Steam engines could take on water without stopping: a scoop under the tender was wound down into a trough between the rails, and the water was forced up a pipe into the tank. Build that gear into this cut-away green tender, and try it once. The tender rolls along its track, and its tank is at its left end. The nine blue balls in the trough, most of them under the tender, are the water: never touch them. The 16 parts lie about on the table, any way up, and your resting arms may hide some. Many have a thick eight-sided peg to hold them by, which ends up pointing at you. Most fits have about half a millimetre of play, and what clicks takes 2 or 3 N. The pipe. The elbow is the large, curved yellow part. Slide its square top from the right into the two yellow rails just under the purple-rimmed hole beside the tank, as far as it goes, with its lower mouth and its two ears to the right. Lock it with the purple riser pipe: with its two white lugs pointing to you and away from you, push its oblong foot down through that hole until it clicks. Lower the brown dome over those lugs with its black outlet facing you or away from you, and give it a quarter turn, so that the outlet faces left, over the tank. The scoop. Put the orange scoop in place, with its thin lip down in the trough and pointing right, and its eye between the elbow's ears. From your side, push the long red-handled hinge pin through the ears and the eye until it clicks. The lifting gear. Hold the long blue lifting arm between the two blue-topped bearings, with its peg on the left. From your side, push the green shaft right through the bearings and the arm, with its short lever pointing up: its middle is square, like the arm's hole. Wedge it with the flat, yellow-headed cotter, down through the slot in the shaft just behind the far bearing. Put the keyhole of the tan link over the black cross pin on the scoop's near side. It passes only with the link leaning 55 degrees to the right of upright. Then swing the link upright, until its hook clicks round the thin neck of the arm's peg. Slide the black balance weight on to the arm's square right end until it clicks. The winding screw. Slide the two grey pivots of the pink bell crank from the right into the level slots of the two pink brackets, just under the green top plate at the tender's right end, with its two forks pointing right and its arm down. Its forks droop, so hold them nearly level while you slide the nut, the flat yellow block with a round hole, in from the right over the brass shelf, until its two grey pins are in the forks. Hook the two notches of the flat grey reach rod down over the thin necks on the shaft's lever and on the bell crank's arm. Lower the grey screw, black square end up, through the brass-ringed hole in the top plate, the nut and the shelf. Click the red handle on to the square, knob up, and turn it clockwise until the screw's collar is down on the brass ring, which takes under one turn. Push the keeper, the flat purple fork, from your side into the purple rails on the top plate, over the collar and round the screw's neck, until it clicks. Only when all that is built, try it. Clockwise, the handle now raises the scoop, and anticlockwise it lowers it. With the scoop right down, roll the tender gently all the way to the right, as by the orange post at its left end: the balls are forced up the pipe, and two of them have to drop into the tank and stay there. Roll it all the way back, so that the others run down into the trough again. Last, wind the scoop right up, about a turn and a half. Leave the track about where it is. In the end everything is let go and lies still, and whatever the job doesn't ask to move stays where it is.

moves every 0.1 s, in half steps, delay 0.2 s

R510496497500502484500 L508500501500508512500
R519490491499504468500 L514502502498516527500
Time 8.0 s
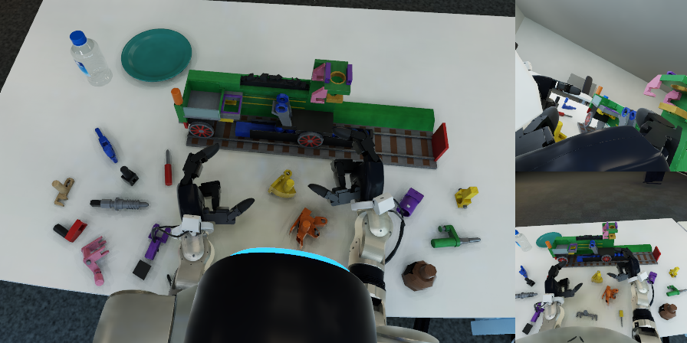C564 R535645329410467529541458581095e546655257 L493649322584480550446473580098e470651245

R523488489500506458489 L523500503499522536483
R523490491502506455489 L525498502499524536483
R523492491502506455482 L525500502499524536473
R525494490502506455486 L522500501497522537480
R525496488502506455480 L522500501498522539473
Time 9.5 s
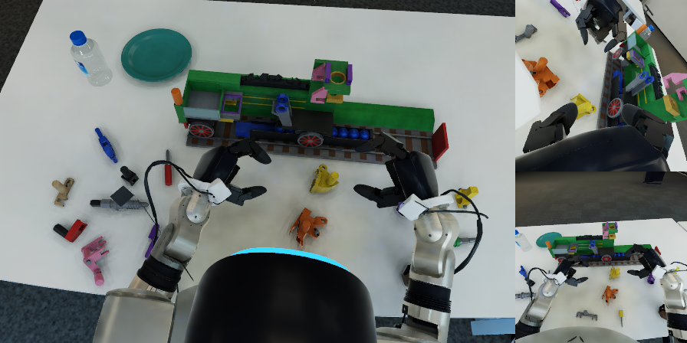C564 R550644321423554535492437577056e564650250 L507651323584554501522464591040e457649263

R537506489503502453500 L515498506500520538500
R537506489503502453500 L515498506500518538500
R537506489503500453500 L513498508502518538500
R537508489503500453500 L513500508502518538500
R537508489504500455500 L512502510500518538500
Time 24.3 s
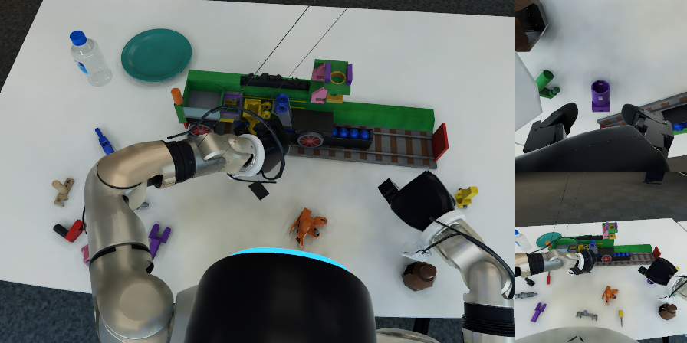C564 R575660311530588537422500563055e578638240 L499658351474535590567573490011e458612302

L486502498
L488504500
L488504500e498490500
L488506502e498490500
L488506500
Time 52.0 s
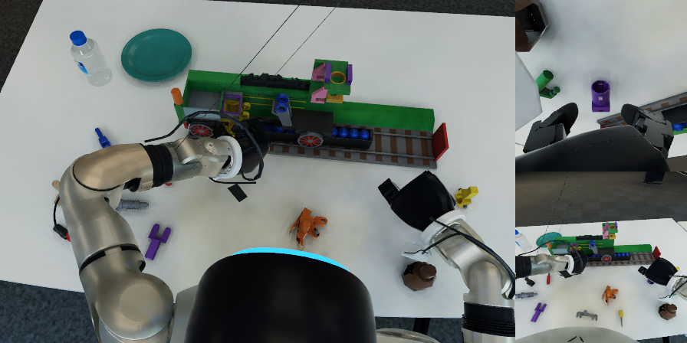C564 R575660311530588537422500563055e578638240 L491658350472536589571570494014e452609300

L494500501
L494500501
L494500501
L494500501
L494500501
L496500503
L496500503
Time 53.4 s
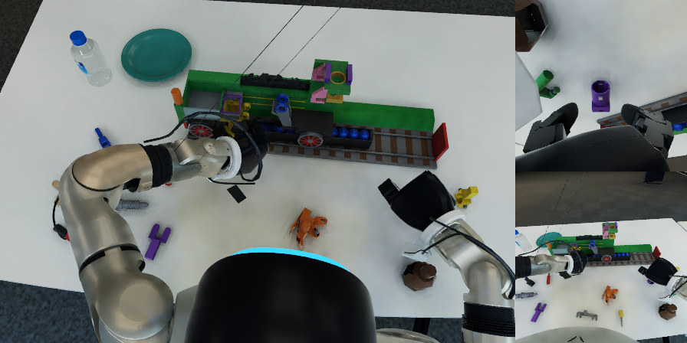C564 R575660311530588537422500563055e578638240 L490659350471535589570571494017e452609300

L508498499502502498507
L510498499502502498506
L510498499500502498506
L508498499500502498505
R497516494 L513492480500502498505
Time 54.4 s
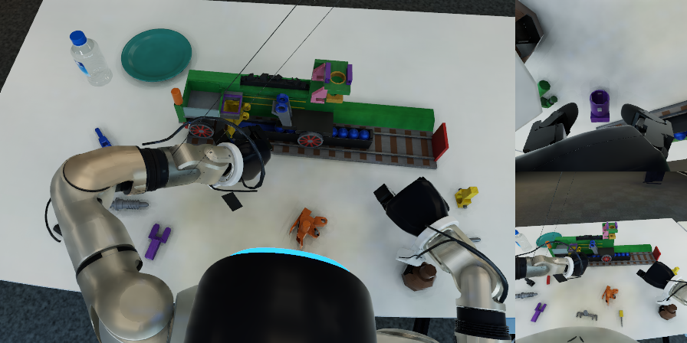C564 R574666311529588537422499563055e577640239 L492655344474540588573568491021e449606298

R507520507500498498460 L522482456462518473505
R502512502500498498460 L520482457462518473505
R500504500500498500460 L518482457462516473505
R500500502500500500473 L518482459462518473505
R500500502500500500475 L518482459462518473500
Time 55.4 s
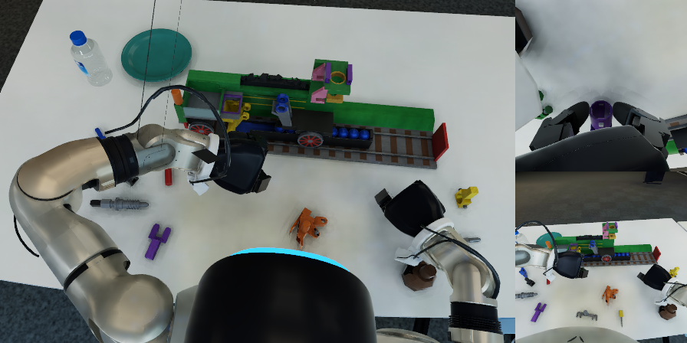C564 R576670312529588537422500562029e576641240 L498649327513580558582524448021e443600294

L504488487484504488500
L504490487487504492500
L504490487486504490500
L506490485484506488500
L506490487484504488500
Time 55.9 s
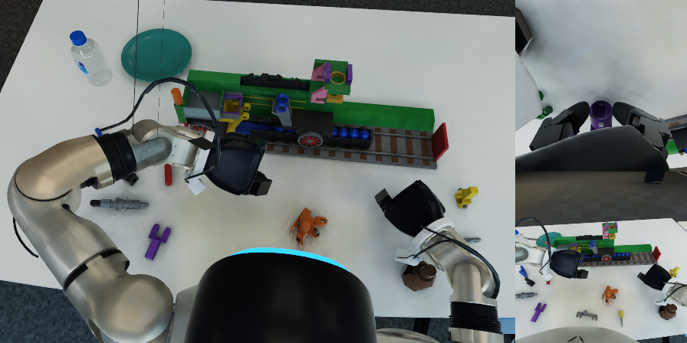C564 R576670312529588537422500562029e576641240 L500647323523585547580511441021e443599294

L506490485482504490500
L504492489487504492500
L503494493491502495500
L504496497
L504496497
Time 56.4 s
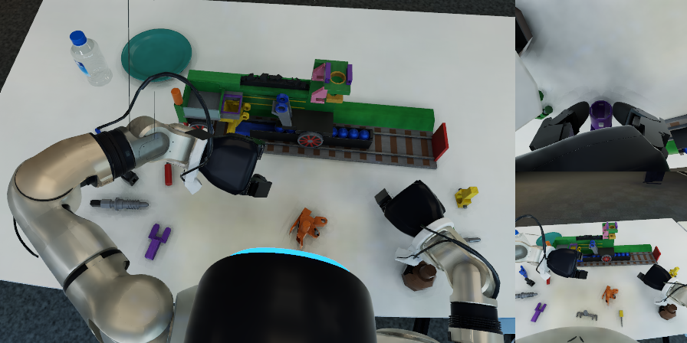C564 R576670312529588537422500562028e576641240 L500645321529587539579501438021e443599294

L504496499
L502496500
hold
hold
hold
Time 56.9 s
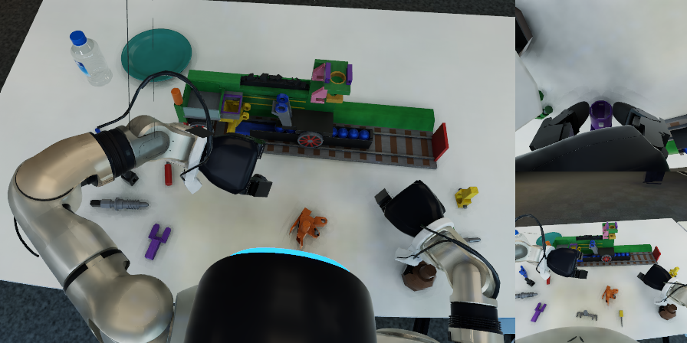C564 R576670312529588537422500562028e576641240 L500645321530588538579500438021e443599294

hold
hold
R498484500
R498470500
R478464503488502512490
R459470508477504524490
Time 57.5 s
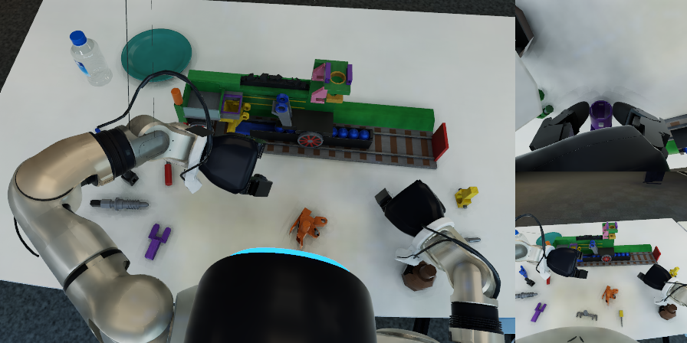C564 R576668312530588537422500562028e576641242 L500645321530588538579500438022e443599294

R443480508470504533490
R438492505469504535490
R440498505467504535490
R442498506467504537490
R442496506465506537490
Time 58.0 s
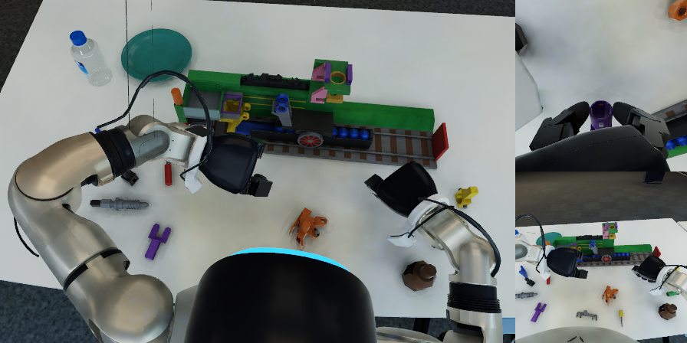C564 R565663314512598518424497565028e576641249 L500645321530588538579500438022e443599294

R442496506465506535490
R440496507467506535490
R441496509467506535490
R443494508467506535490
R443492510466504533490
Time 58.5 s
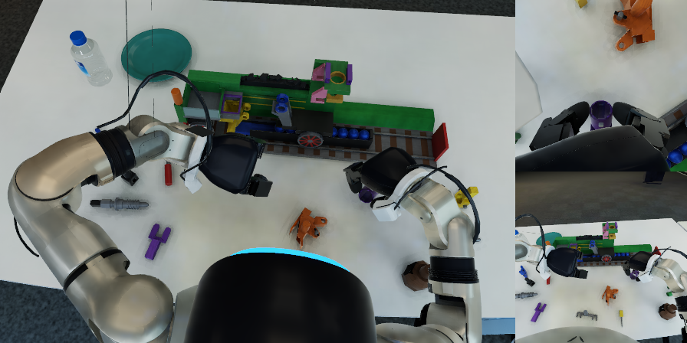C564 R553661317486599494429495570028e572642259 L500645321530588538579500438022e443599294

R443494508466504533490
R443492508466504533490
R443492508466506533490
R441490511466506533490
R441492511468504533490
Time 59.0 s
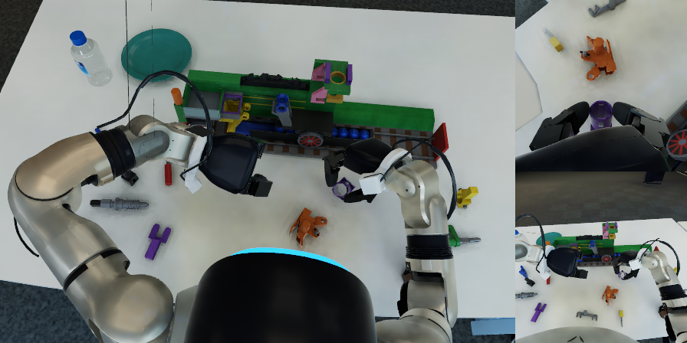C564 R541659319461587471434495575028e567643267 L500645321530588538579500438022e443599294

R441490511468504533490
R441490511468504533490
R443490510470504531490
R461494508479502519490
R467498507482500517490
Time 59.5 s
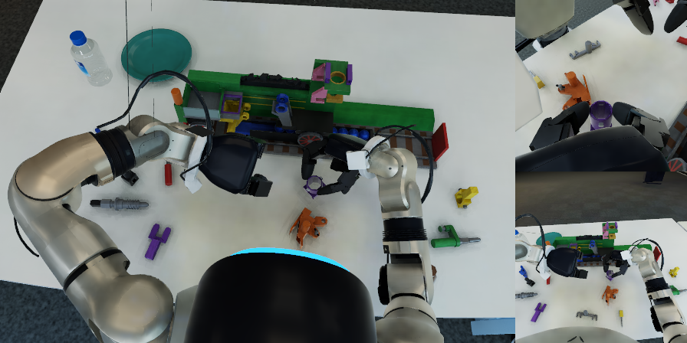C564 R529657321439565455439498579028e560643273 L500645321530588538579500438022e443599294

R467500507484500516490
R462502505486500518490
R473500506492500511490
R482502505497498507490
R488506504
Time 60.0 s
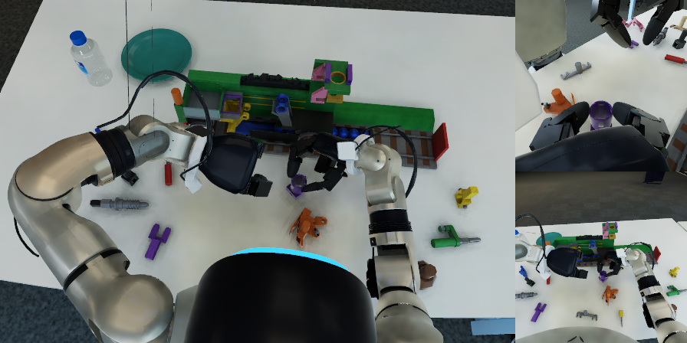C564 R523658322431551449441501581028e556643276 L500645321530588538579500438022e443599294

R488508504
R488510504
R488512502
R488508502504496499490
R488502502504496499490
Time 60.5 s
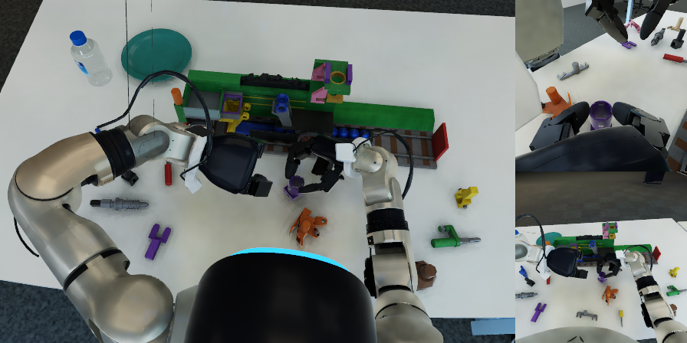C564 R523661323429549448442502581028e556643276 L500645321530588538579500438022e443599294

R490498501504496499490
R490496499504494499490
R490496499504494499490
R490496499
R492496501
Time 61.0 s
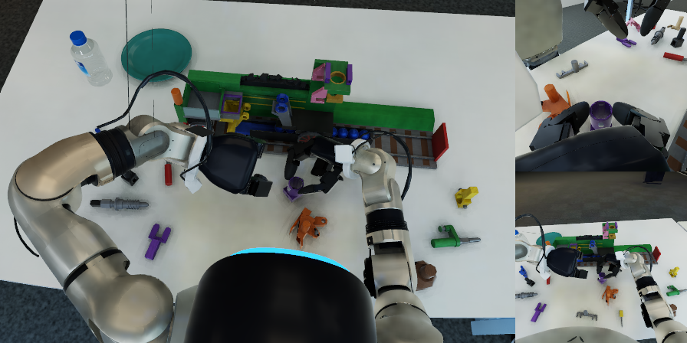C564 R522661323430549448441501581028e555643276 L500645321530588538579500438022e443599294

R496498501
hold
hold
hold
R500502502
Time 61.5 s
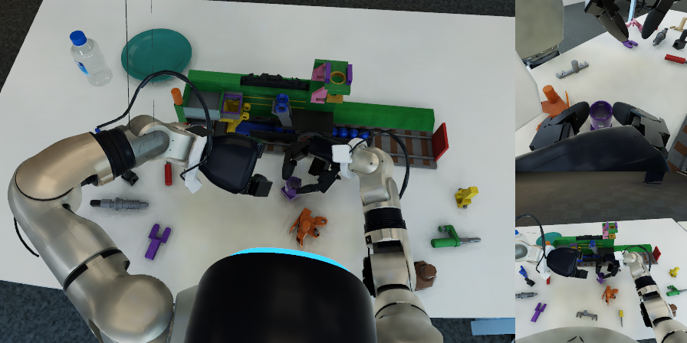C564 R522661323431549448440500580028e555643276 L500645321530588538579500438022e443599294

R500506502
R500508502498500500490
R500510500
R502510500498498500490
R502510500
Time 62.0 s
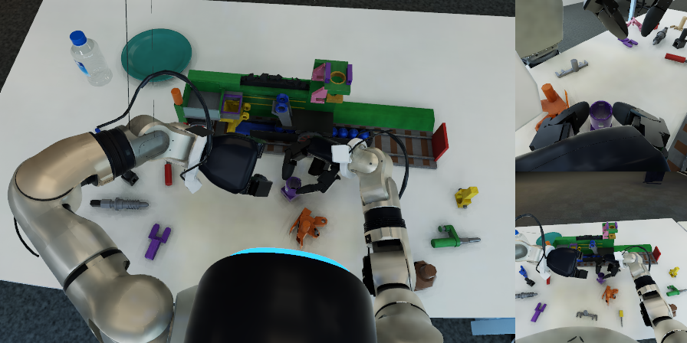C564 R522662323431549447440501580028e555642277 L500645321530588538579500438022e443599294

R502508500
hold
hold
hold
R500500500
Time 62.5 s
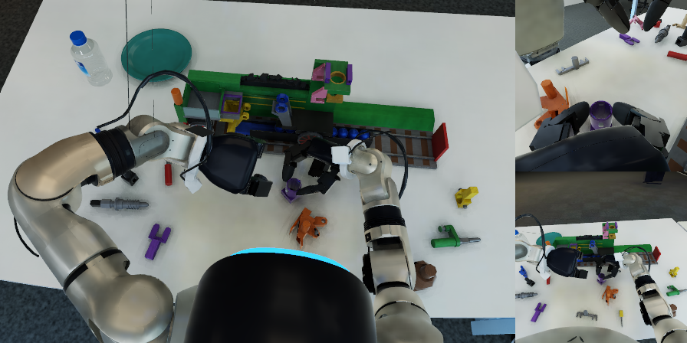C564 R522663323431549447439501579028e555642277 L500645321530588538579500438022e443599294

hold
R500500500498500500521
R500500500498500500521
R500500500498500500518
R500498500498500500511
R500498500500500500508
R500498500500500500507
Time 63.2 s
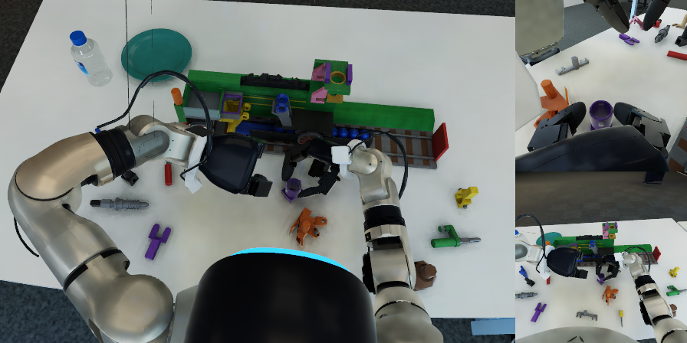C564 R522663323431549446439501579037e555642277 L500645321530588538579500438022e443599294

R498498500500500500506
R500500500500500500506
R509486505500500500505
R516472512500500500505
R533460507501504496505
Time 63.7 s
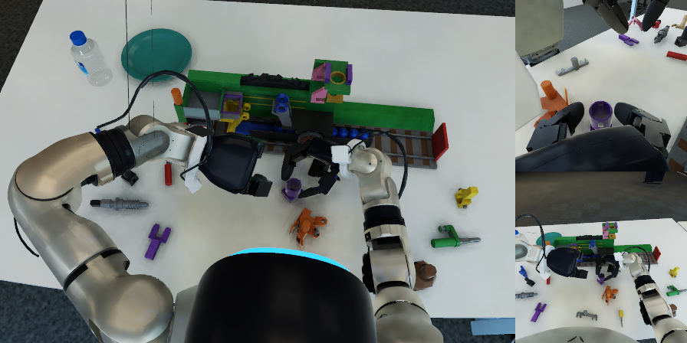C564 R522663323431549446439502579039e556642277 L500645321530588538579500438022e443599294

R546458497503508492505
R557470476508512487500 L512506500
R560484457510514482500 L525512502
R558490451509514480500 L531514504
R556488453511516478500 L535518505500498500515
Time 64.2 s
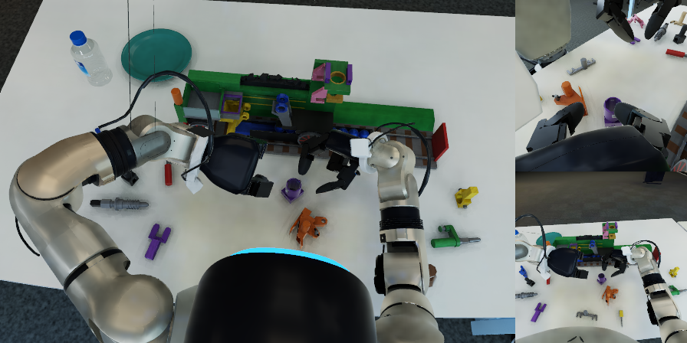C564 R532656320432555451444504582040e561642273 L502646321530587538578500437022e445600295

R560490453511518478500 L543522506500498500515
R563492450513518476500 L547524505500498498512
R565492450513518476500 L546524508500496498520
R567492450513518476500 L544524508500496500518
R568492452511518476500 L544524508500498500515
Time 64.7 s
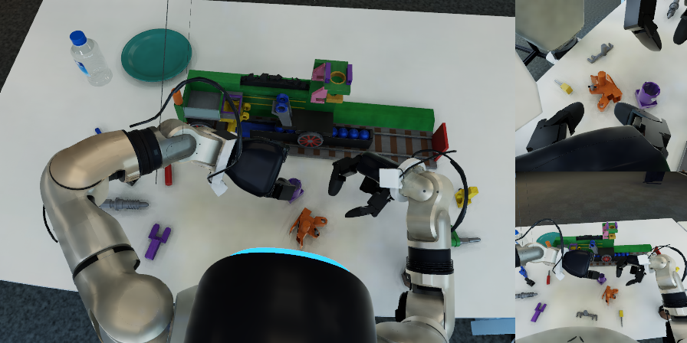C564 R544655309438569463453505588040e568645259 L512650321531587538578500437033e451604299

R570490451512518474500 L535522507500498500510
R569490449512518474500 L529518506500498500508
R571492447512520474500 L525516504500498502507
R571490449513520476500 L516512502498498502506
R571488449513518476500 L506508501498498500505
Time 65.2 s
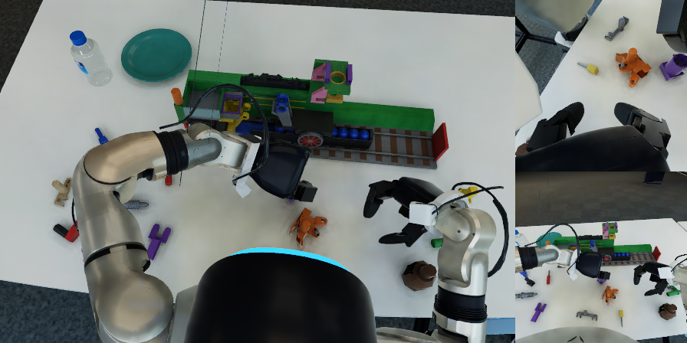C564 R558654297447581475465506594040e572644245 L521654322531587538578500437042e457607302

R562490457511516478500 L502504500500498500505
R555492462511514480500 L502504498500500500505
R550492466510512482500 L502504498500500500505
R546494467506512483500 L502504498498500500505
R538496472504510485500 L502502498500500500505
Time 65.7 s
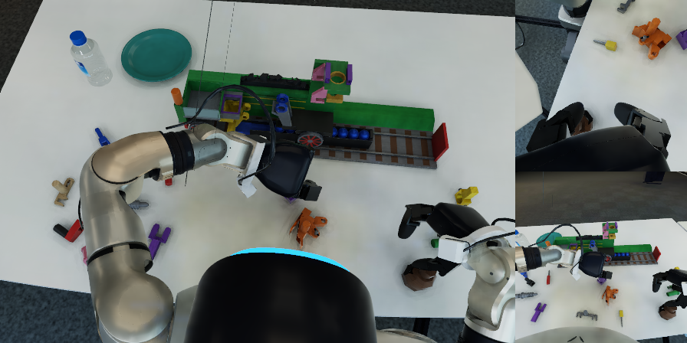C564 R570652288457590487475502597040e573643234 L521654323530587539579500438043e459608303

R528498482503508492500 L502502498500500500505
R522500485503508493500 L500502498500500500505
R522502483501508494500 L500500500500500500505
R523502480499508494500 L500500500500502500505
R523502480499508492500
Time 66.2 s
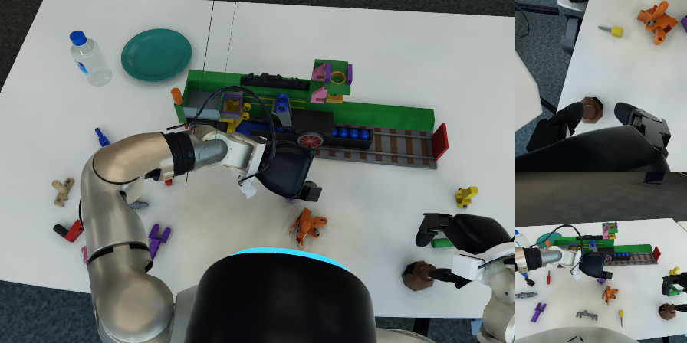C564 R575651285463592492479500598040e572642229 L521655323530587539579500439043e459608303

R523502480499508494500
R523502480499508494500
R520502483499506494500
R514504488497506496500
R511504490
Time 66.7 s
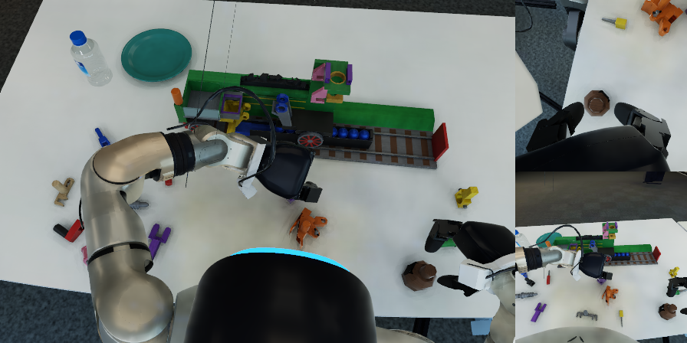C564 R577651282466594495482499598040e571641227 L521655323531587538578499438043e459608303

R511504490
R511504490
R511504490
R507504495
R506502497
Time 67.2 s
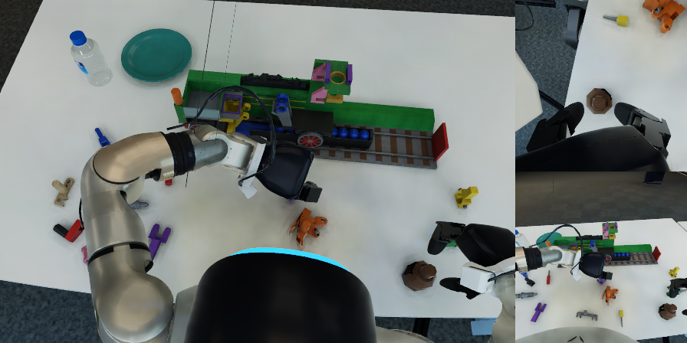C564 R578651282466594495483500599040e571641227 L521655323531587538578499438043e459608303

R504502497
hold
hold
hold
hold
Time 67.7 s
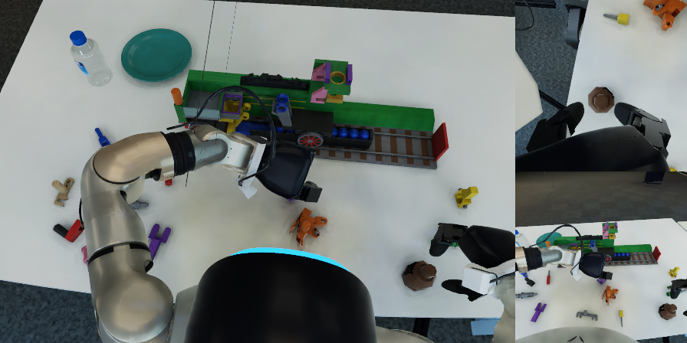C564 R579651281467594494484500599040e571641226 L521655323531587538578499438043e459608302

L495514493500498500500
L490528487
L490524489
L495524497
L500524502
L500526502
L499522504
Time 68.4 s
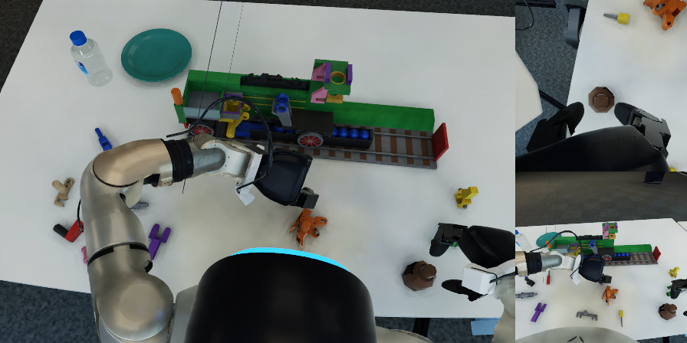C564 R579651281467594494484500599040e571641226 L521659321531587538578500438043e458611302

L498516502
L501516504
L503516506
L503518506
L503516506
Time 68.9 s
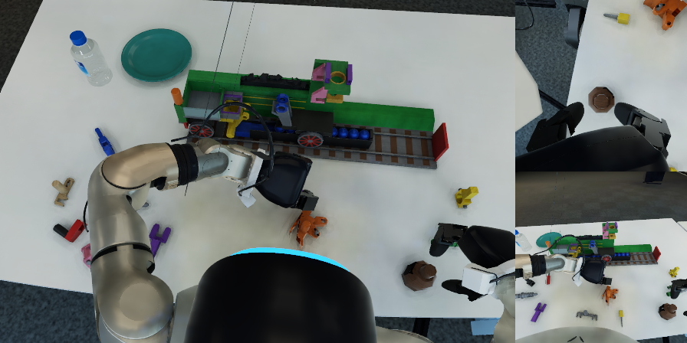C564 R579651281467594494484500599040e571641226 L521663322531587538578500438043e460613302

L501512504498498500460
L498506502498498500460
L496504499498498500467
L497504496498498500475
L497504496498498500475
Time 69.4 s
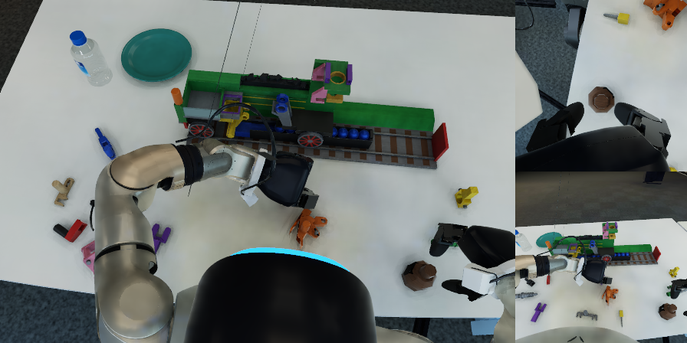C564 R579651281467594494484500599040e571641226 L522664323531587539579500438029e461614302

L498504498498498500475
L498504498
L498504498
L498504498
L498504498
L498504498
L498504498
L498504498
L498504498
L498484498
L498466500
L488442516500490500490
L483418535503480495490
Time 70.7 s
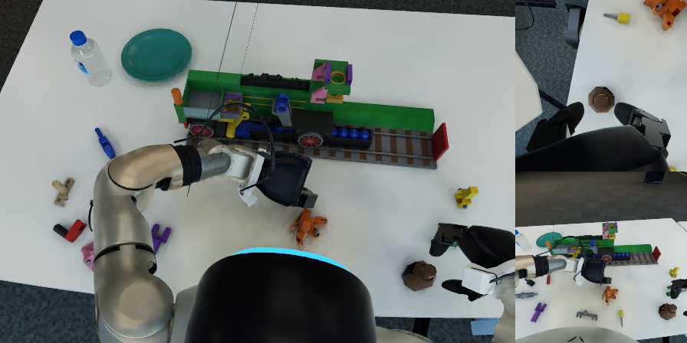C564 R579651281467594494484500599040e571641226 L520664323528588538580501440029e460612302

L468408555503468493490
L461404564503462493490
L456410571503458493490
L456414571503458493490
L457430569503460493490
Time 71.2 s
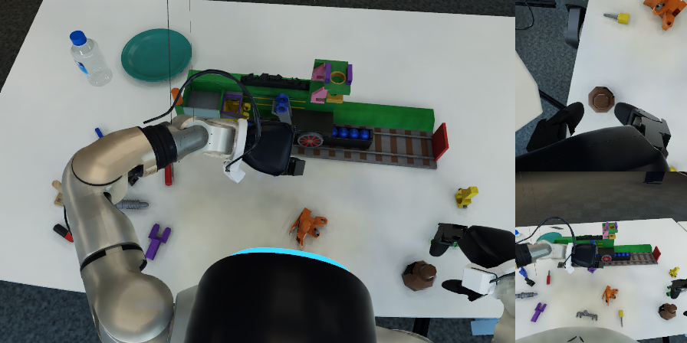C564 R579651281467594494484500599040e571641226 L511647335517588545592502461029e454604301

L457440569503462493490
L471456551503474493490
L469460551505474495490
L465462554505470495490
L476466544505478495490
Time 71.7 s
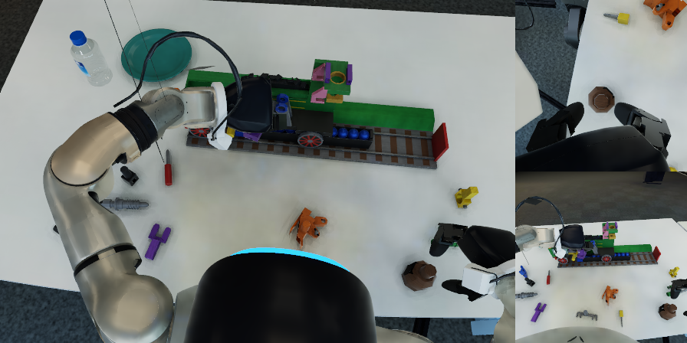C564 R579651281467594494484500599040e571641226 L502639346505588547599502486029e451600300

L478470542505478495490
L478472542507480495490
L479474539507480495490
L483476537507482495490
L487478532505484495490
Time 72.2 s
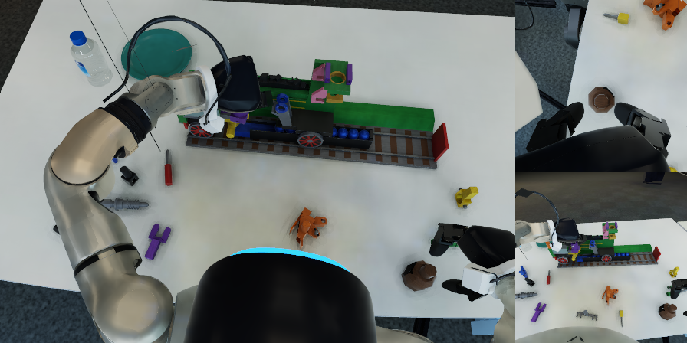C564 R579651281467594494484500599040e571641226 L495637354497588548600502503029e452600300

L488478530505486495490
L492480525506490497490
L495484519506492497490
L496490517506494497490
L498494516508494497490
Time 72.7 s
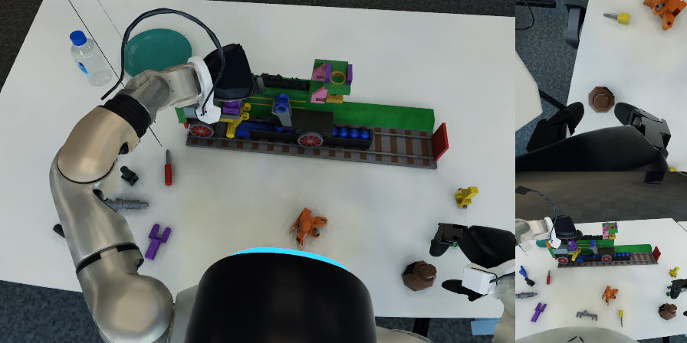C564 R579651281467594494484500599040e571641226 L492636359493588548599502512029e453600301

L496498517508494497490
L498494512506498497490
L499490510
L499490508
L501488508506500499490
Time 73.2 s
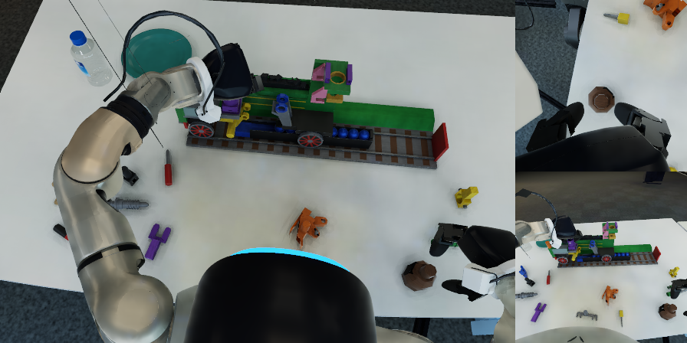C564 R579651281467594494484500599040e571641226 L491638360493588548599500515029e454601301

L503488508506500499490
L503488508
L501488506
L501490504
L500494502
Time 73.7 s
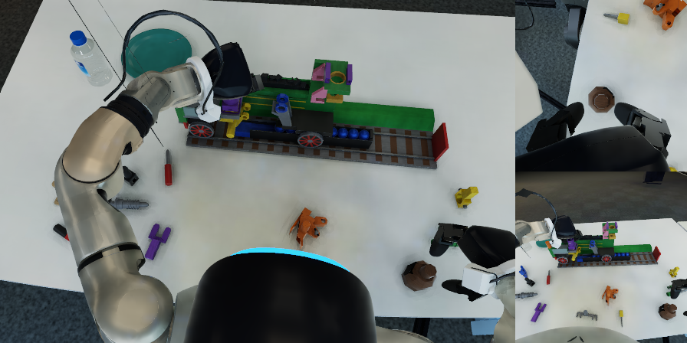C564 R579651281467594494484500599040e571641226 L491637360493587549599500515029e454601301

L500496502
hold
hold
hold
hold
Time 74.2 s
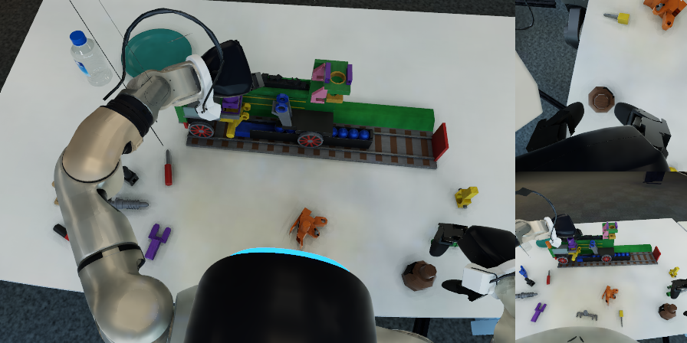C564 R579651281467594494484500599040e571641226 L491636361493586550599499515029e454601301

L498502500
L498506498498502498490
L498508498
L500510498
L502510498
L502508498
L500508498
L500508498
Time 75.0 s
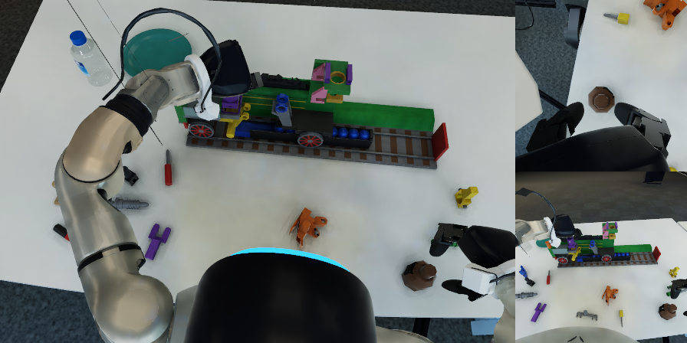C564 R579651281467594494484500599040e571641226 L491636361494586550599498514029e454601301

L500508498
L500506498
hold
hold
hold
hold
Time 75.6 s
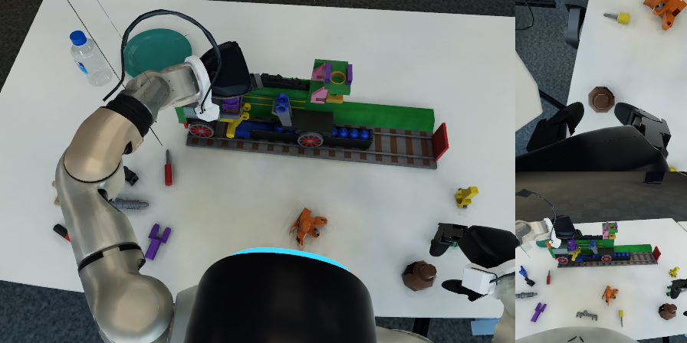C564 R579651281467594494484500599040e571641226 L491638361494587549599499514029e454601301

hold
L500504500
L500504500
L500506500
L500504502
L500504502
L500504502
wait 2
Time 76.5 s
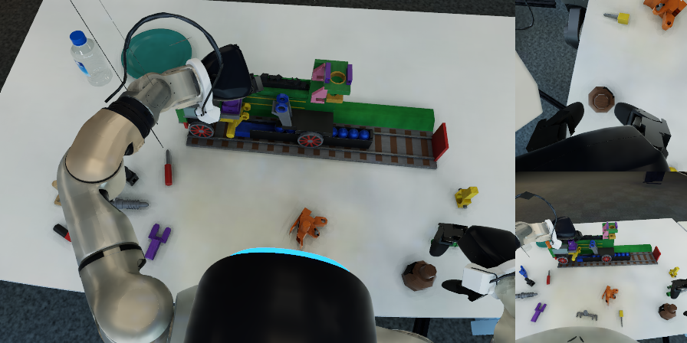C564 R579651281467594494484500599040e571641226 L491639360494587549599499514029e454602301

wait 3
L500506500
L500512500500500498490
L500512500
L500508500
L500506500
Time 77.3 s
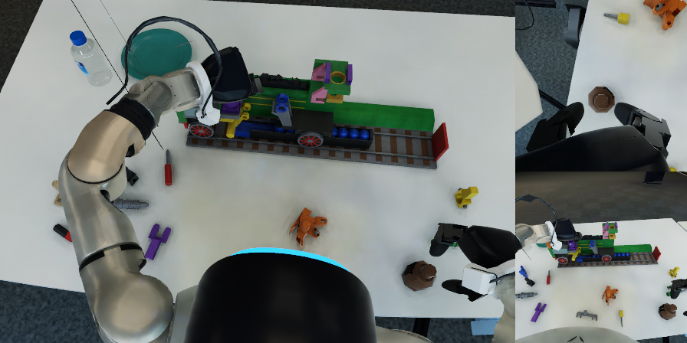C564 R579651281467594494484500599040e571641226 L491641361495587549599498514029e454603301

L500508500
L500510500
L500508502
L500508500
L500506500
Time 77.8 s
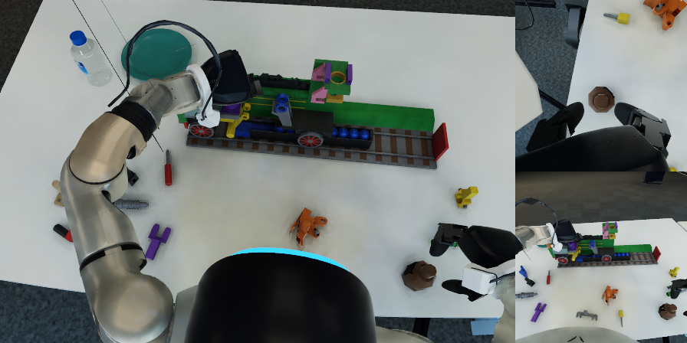C564 R579651281467594494484500599040e571641226 L491642361495587549599498514029e455604301

L500508500
L500508500
L500500500
hold
hold
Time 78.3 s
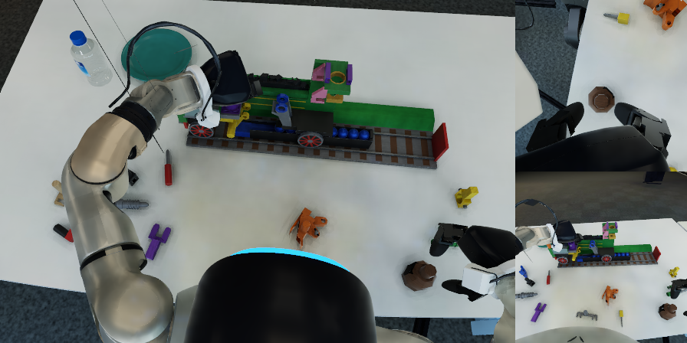C564 R579651281467594494484500599040e571641226 L491642361496587549599497513028e455604301

hold
L500498498
L500496498
L500498498500500500516
L498498498500500498516
L498496498502500498512
L498496498502500498508
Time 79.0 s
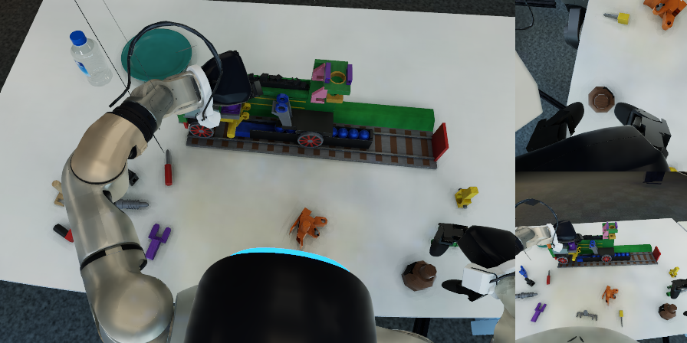C564 R579651281467594494484500599040e571641226 L491642361495587549599498513030e455604301

L498496500502500498506
L500498502500500500506
L500498500500500500505
R494520499 L501482490500500500505
R488540498502500502500 L501466480500500500505
